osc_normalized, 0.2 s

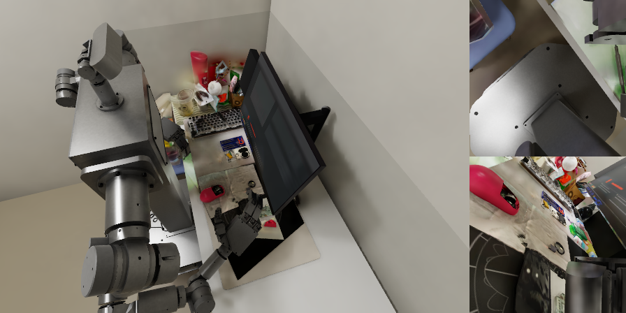R 277 -213 143, 2 89 -45, -100 -2 -8, 110, tips -62 -34 151, -95 -159 147, -71 -178 144, -6 -90 64. L 62 211 38, -34 -21 -92, 91 -31 -27, 86, tips -59 66 140, -77 161 130, -56 190 129, -11 105 32. Camera 181 -537 973, 16 55 -82, 96 -28 0

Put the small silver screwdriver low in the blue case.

[0.000, 0.000, 0.000, 0.000, 0.000, 0.000, -0.80, 0.000, 0.000, 0.000, 0.000, 0.000, 0.000, 0.000, 0.000, 0.000, 0.000, 0.000, 0.000, 0.011, -0.014, 0.010, 0.000, 0.000, 0.000, -0.35, 0.000, 0.000, 0.000, 0.000, 0.000, 0.000, 0.000, 0.000, 0.000, 0.000, 0.000, 0.000]
